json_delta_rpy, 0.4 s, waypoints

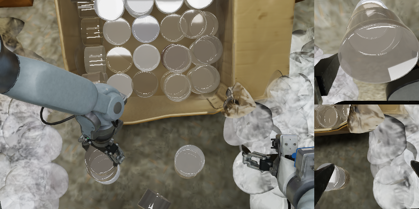R 303 -269 307, 61 11 -78, 6 -99 -9, 101. L 294 165 187, -23 14 -96, -50 -87 0, 92. Camera 103 4 1195, 33 0 -94, -1 -100 0

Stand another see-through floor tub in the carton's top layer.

{"right": {"position": {"x": -4.1, "y": 74.8, "z": -58.5}, "rotation": {"roll": -0.2, "pitch": 24.9, "yaw": -14.0}}, "left": {"position": {"x": 68.8, "y": -45.8, "z": 101.5}, "rotation": {"roll": 2.9, "pitch": -12.7, "yaw": -8.0}, "grip": 0.75}}
